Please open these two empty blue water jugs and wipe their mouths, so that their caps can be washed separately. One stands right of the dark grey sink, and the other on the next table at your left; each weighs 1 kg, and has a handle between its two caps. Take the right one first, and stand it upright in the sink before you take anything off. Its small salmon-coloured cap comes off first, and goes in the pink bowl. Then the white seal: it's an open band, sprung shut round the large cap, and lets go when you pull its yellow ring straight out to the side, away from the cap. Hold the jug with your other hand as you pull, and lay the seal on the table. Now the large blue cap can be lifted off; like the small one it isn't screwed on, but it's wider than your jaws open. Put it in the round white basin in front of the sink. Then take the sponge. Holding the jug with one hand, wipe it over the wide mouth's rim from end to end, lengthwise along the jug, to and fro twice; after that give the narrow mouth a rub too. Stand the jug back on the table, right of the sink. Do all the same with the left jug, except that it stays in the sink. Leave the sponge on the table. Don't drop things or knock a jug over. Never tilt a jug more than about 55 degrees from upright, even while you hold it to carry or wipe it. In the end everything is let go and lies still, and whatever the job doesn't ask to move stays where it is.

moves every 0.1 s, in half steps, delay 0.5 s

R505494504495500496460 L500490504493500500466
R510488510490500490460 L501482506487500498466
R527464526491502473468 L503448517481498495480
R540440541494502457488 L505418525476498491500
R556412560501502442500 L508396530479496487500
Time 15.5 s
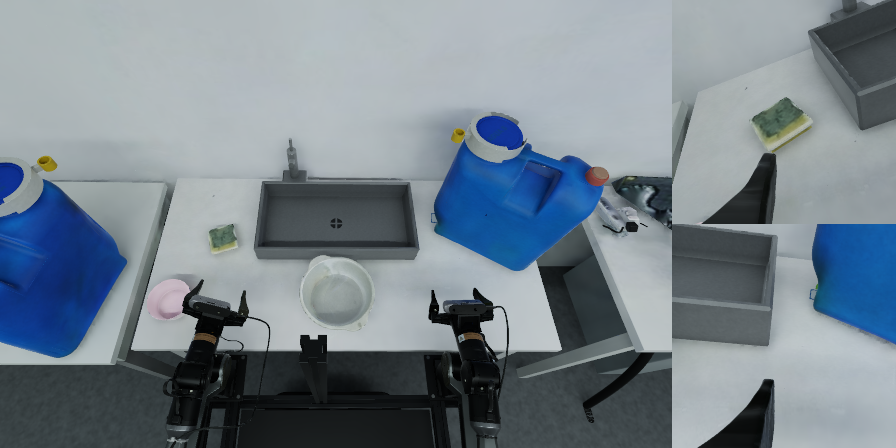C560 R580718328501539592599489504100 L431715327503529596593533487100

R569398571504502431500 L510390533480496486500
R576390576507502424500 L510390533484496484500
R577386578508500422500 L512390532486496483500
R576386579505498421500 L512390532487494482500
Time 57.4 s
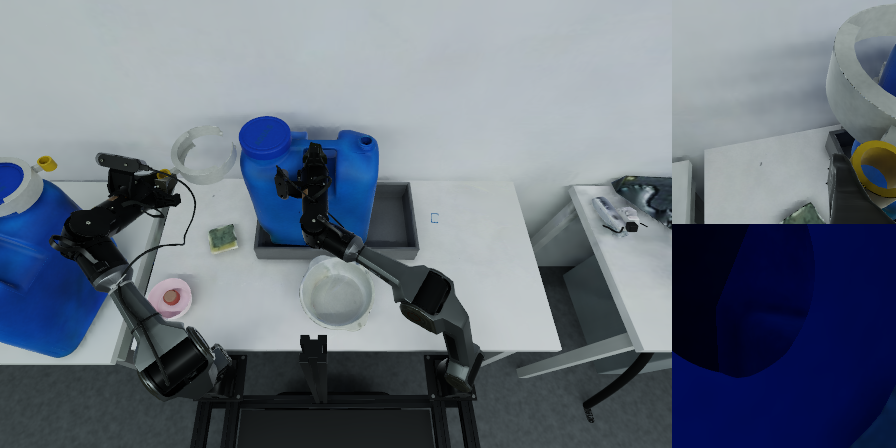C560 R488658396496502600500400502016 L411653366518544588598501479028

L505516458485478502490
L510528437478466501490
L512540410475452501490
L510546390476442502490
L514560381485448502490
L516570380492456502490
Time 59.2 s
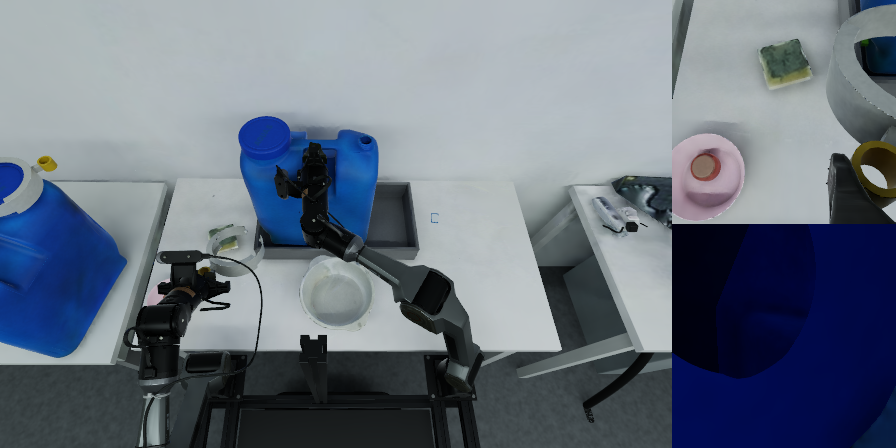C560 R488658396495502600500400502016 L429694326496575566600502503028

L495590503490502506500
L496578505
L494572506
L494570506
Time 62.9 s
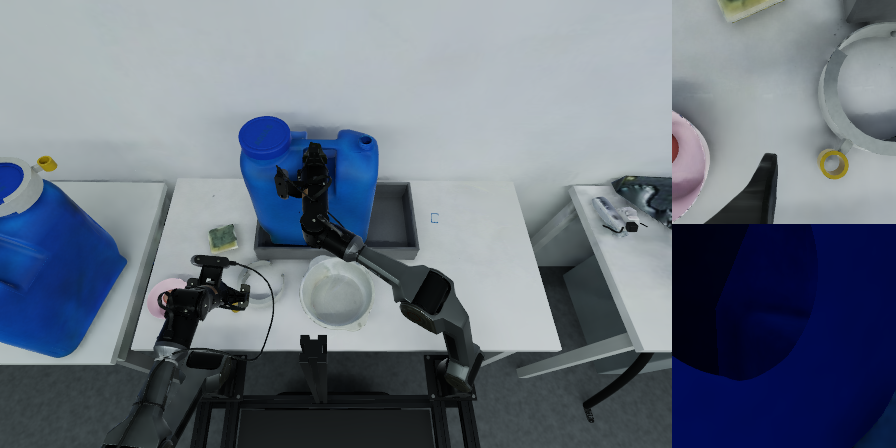C560 R488658396495502600500400502016 L433715328501587549600504491099

L540370590518530487500
L545380594520540486500
L549390596524550486500
L552394597529558486500
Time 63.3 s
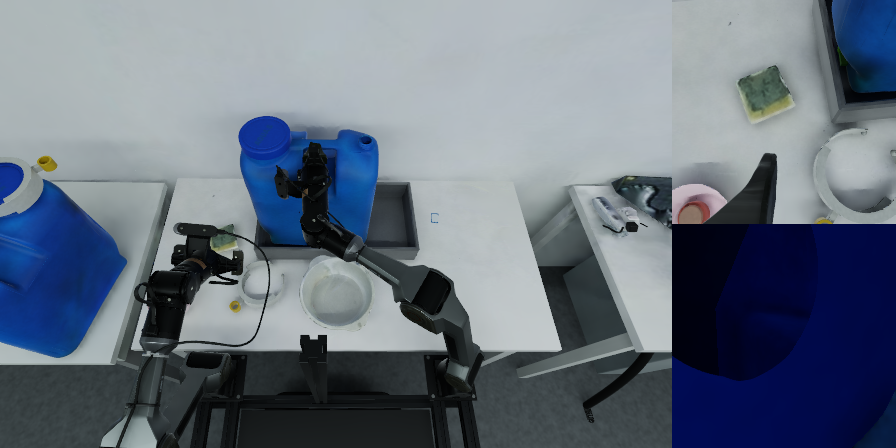C560 R488658396495502600500400502016 L433687341502573568600504492099

L550408587532558488500
L549418573535556489500
L541438548529542490500
L530452529521532492500
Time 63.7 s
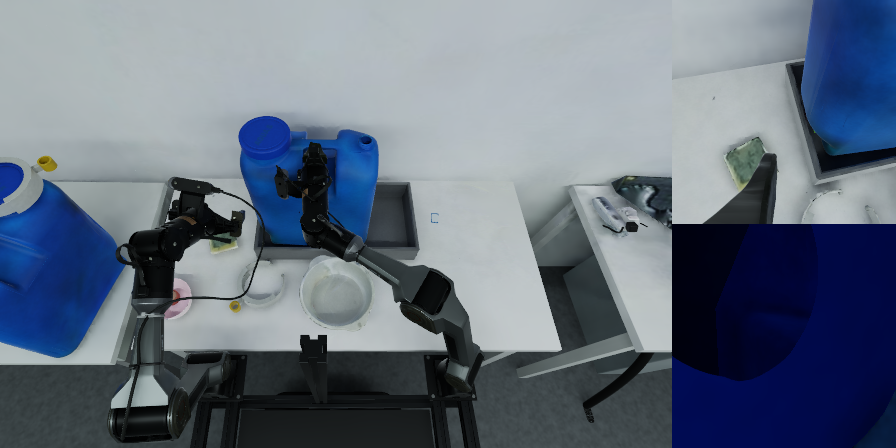C560 R488658396495502600500400502016 L438666358517565574597500478099

L521468509513518495500
L513476499508510498500
L510482494505506497500
L508484493503504498500
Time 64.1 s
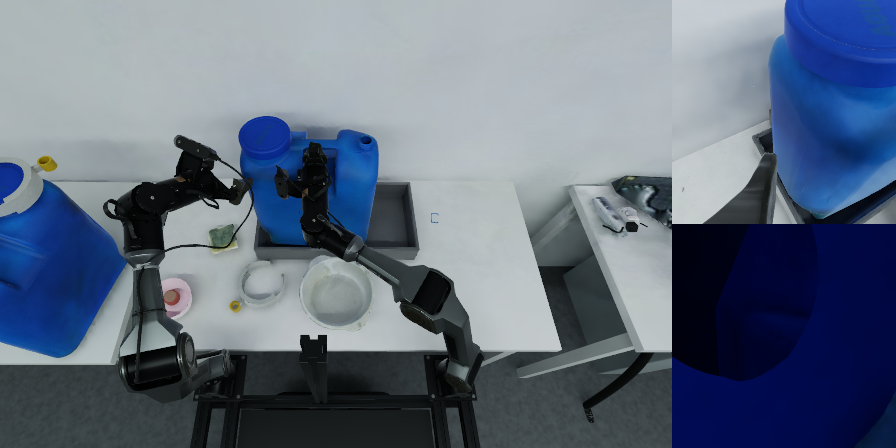C560 R488658396495502600500400502016 L444655374542552574587500451099

L508484493
L508484493
L506488494
L504492495
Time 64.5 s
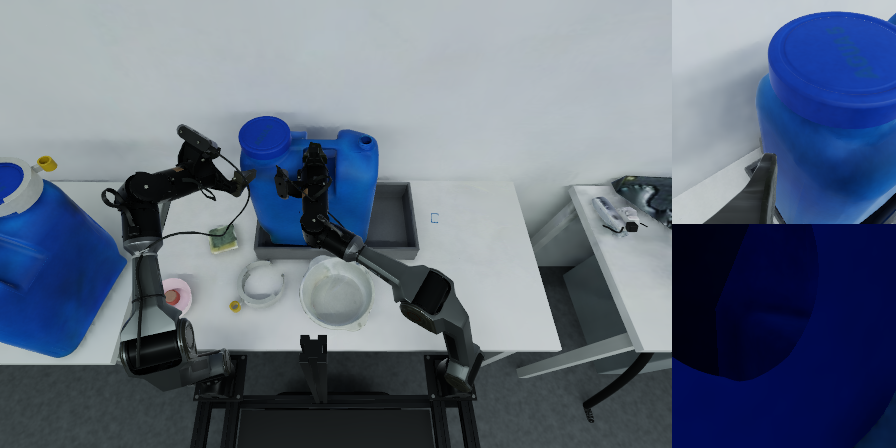C560 R488658396495502600500400502016 L446652377550547573582501443099

L503496498
L502496499
hold
hold
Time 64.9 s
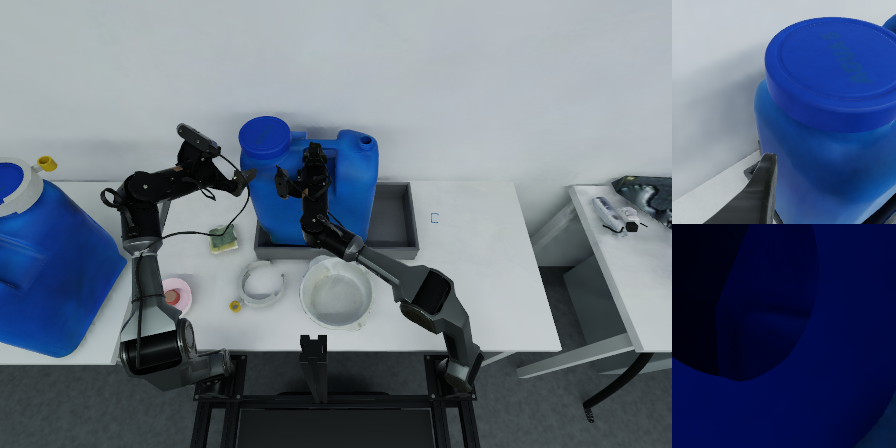C560 R488658396495502600500400502016 L447651377551546573582501442099

hold
hold
L508504509
L515506522
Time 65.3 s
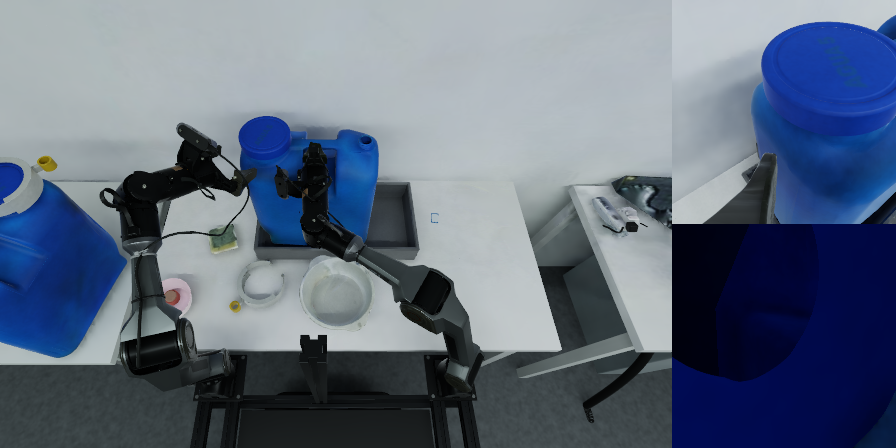C560 R488658396495502600500400502016 L447650376552545573581501442099

L526510545
L534516566
L528518565
L522516554
L515510538
L512504528
L504502519
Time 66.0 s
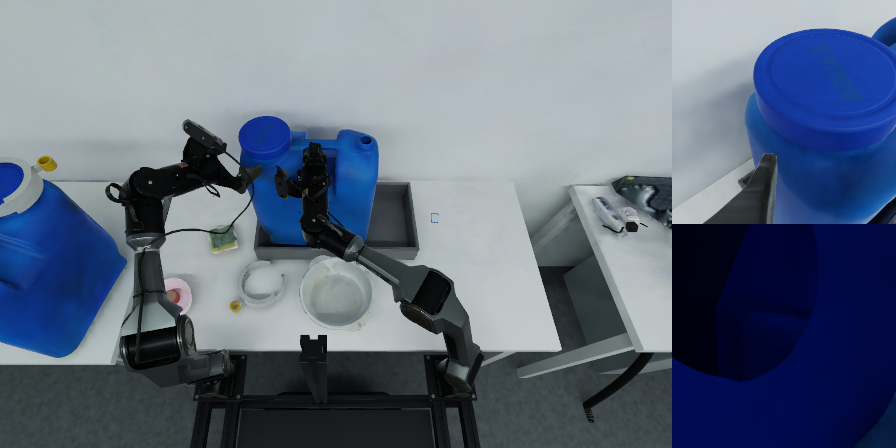C560 R488658396495502600500400502016 L451651380553545572580501440099

L503502512
L501502509
L501502509
L501502509
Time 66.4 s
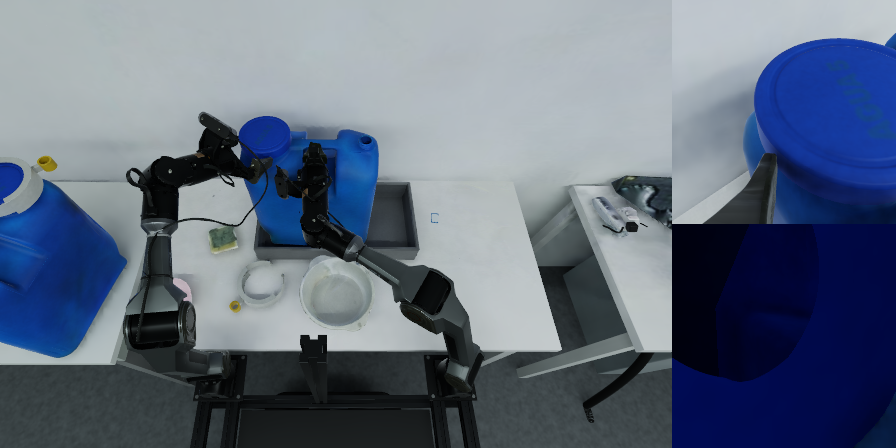C560 R488658396496502600500400502016 L455653387553545572580500441099

L501502509
L500502504
L497502499
L496502500500500500481
L496502500500500500481
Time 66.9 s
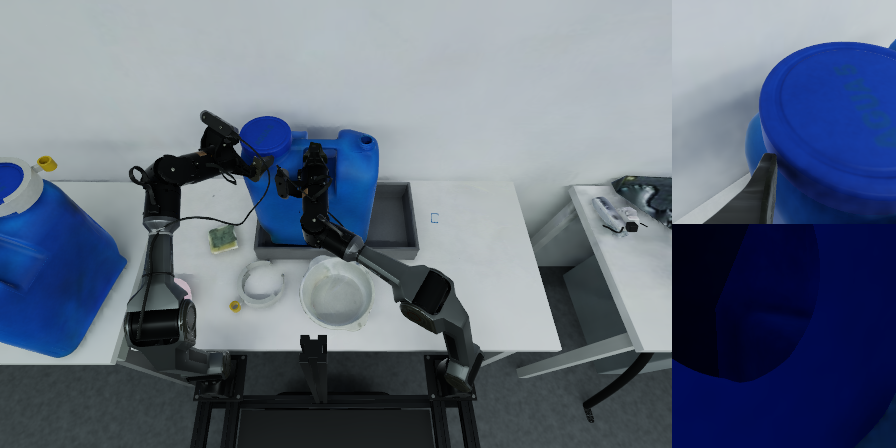C560 R488658396496502600500400502016 L455653388552545572581501441099

L497502499500500500482
L497502499500500500482
L497502499500500500482
L497502499
